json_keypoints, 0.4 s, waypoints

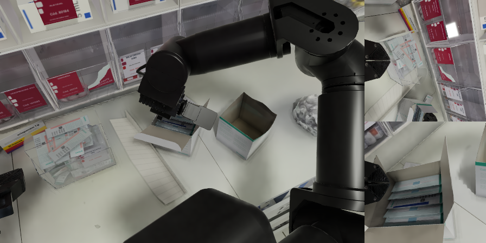R 524 -216 167, 53 -31 -79, -41 73 -55, 0. L 380 175 336, 68 -41 -61, -51 -86 0, 0. Camera 41 37 796, 51 -33 -79, -52 -85 1
{"right": {"points": [460.4, -179.4, 262.3, 528.0, -223.4, 172.8, 519.8, -208.8, 161.8]}, "left": {"points": [298.4, 223.9, 409.2, 375.4, 166.7, 336.4, 385.5, 184.0, 336.3]}}

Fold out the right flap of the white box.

{"right": {"points": [479.8, -163.3, 268.5, 547.3, -207.0, 178.8, 539.1, -192.5, 167.8]}, "left": {"points": [298.6, 224.1, 409.0, 376.0, 167.2, 336.4, 386.1, 184.5, 336.3]}}
